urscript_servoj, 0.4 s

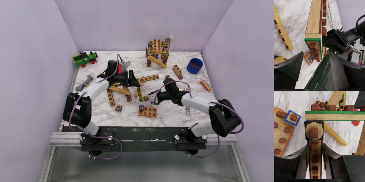R joints 33 80 38 -1 -38 -71, 258 -48 96, 14 82 -56, 82 21 53, 31. L joints -21 90 61 -12 47 -24, 309 53 176, 24 -86 -45, -42 -51 75, 66. Camera -161 69 939, 48 -3 -87, -1 -100 2
servoj([0.5685, 1.4035, 0.6652, -0.0236, -0.6585, -1.2377]) # right
rq_move(163) # right
servoj([-0.3581, 1.5651, 1.0589, -0.2163, 0.8124, -0.4156]) # left
rq_move(61) # left

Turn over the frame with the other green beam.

servoj([0.5164, 1.4702, 0.9086, -0.4490, -0.4040, -0.7716]) # right
rq_move(255) # right
servoj([-0.0893, 1.2922, 1.0286, -0.5326, 0.6796, -0.1040]) # left
rq_move(64) # left
